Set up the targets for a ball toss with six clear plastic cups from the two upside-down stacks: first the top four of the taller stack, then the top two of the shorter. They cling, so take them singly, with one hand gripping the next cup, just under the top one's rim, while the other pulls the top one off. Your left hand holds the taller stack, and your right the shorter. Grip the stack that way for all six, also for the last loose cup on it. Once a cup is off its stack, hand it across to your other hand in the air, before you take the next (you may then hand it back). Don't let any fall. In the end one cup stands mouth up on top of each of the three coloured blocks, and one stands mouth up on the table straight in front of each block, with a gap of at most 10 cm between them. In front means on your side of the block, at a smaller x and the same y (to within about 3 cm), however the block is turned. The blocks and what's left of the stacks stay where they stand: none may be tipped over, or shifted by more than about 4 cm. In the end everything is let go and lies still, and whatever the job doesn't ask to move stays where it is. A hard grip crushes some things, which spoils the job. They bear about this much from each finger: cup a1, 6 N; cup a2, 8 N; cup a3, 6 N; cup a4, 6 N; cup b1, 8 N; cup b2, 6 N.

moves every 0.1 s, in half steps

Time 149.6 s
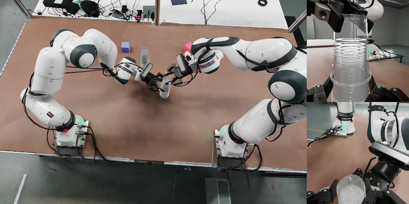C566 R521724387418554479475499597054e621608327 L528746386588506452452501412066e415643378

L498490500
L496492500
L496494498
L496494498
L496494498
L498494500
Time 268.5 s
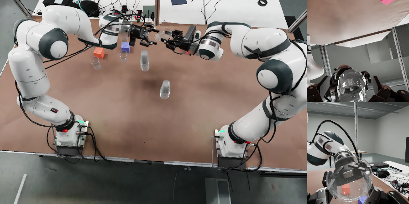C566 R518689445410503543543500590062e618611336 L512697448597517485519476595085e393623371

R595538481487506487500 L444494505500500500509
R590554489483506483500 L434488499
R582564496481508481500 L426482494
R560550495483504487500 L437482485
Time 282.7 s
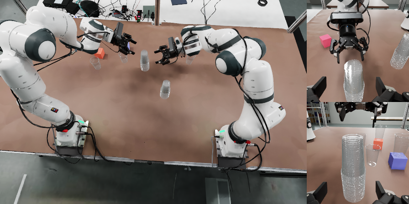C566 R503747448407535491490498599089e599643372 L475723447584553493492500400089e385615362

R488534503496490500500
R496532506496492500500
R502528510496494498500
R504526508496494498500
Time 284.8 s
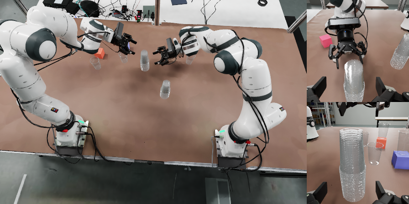C566 R501751449407534486485500599089e599649376 L476723447585553493492500400089e386615363

R445526489 L552532495
R437532491 L560540501
R436536501 L560542507
R442534511 L555536513502494500500
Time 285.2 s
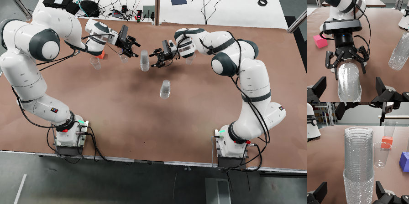C566 R494753444408536484483500598089e596650375 L482727444584554490489499401089e388617365

R451532518500506502500 L549530516502492498500
R459528522500508502500 L541524516502492498500
R465524524500508502500 L535520516504492498500
R467522524500508504500 L533518514504492498500
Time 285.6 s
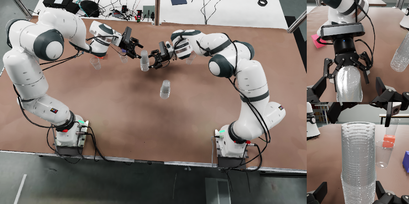C566 R489756443408536483482500598089e594653375 L487730444583554490489498401089e391619367

R467520522500508504500 L531516514504492498500
R467520522500508504500 L531518512504492498500
R467520522500508504500 L531518512504492498500
R471518521500508504500 L525516513504494498500
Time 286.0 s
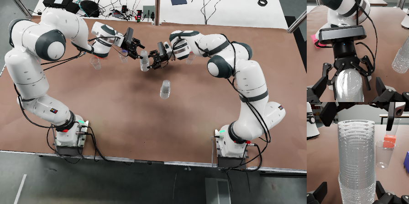C566 R487757443408536483482500598089e593655375 L489731444583554490490498401089e392620368

R475516521500508504500 L521514513504494496500
R481514521500508504500 L515510515504494496500
R483514521500508504500 L513508513504492496500
R487512519500508502500 L513508513504492498500
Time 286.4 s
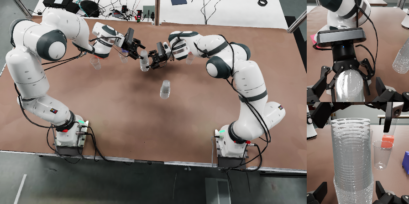C566 R485758445408535485484501599089e592657376 L490732445584554491490499401089e392621369

R493510512 L513506513504494498500
R496504506 L510508509
L508506506
R500496500 L504504506
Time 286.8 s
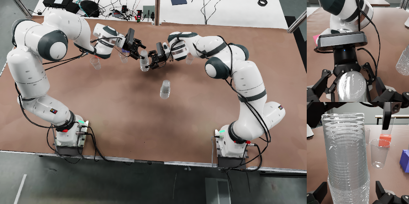C566 R484759446407535487486501599089e591659376 L492733446584553493492500400089e393621369

R502496500
R502498498
R502498496
R502498496
R502498496
R504498498
R504498498
R504498498
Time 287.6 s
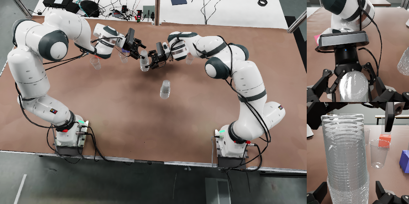C566 R484759446407535487486501599089e591659376 L492733446584553494492500400089e393621369

R504498498
R504498498 L500498496
R504498498 L498500492
R504498498 L495500488
R504498498 L495500488
R504498498 L493500488
L494500490
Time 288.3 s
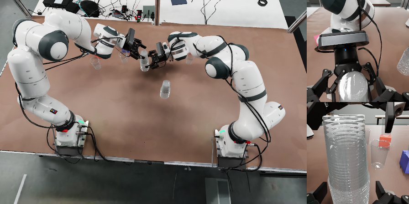C566 R484759446407535487486500599089e591658376 L492733446584553494492500400089e393621369

L494500490
L494500490
L494500490
L494498490
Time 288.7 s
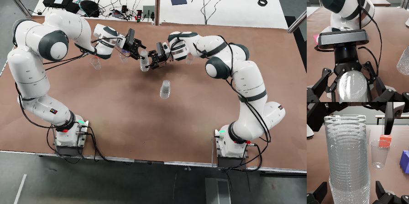C566 R484759446407535487486500599089e591658376 L492733446584554493492500400089e393621369

L496496492
L496494494
L496492496
L498492496
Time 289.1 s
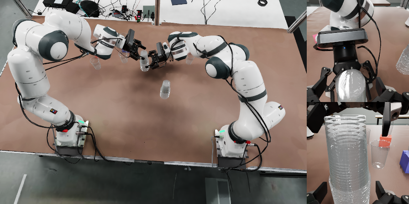C566 R484759446407535487486500599089e591658376 L491734445584554493492500400089e393621369

L498492498
L498494498
L498496498
hold
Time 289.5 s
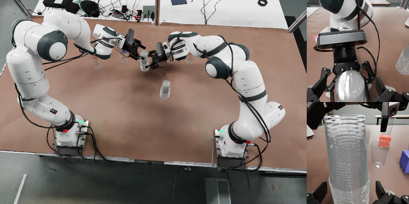C566 R484759446407535487486500599089e592658376 L491733445584554494492500400089e393621368

hold
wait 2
R500506498
R500512496
R500514496
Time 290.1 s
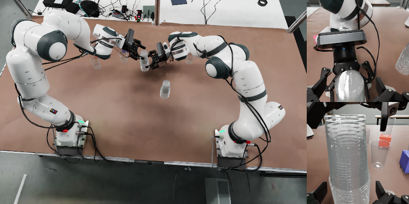C566 R485759446407535487486500599089e592658376 L491733445584554494492500400089e393621368

R500512496
R498510498
R498508500
R496508500
R496508500
R496508500
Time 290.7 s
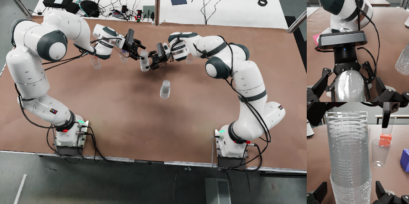C566 R485760445407535487486500599089e592658376 L491733445584553493492500400089e393621368

R496506500
R496504502
R496500502
R496498504
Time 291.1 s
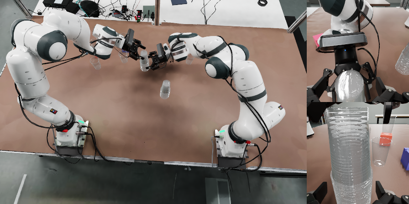C566 R485761445407535487486501599089e591658376 L491733445584553494492500400089e393621368

R494498504
R496498502
R496500502
hold
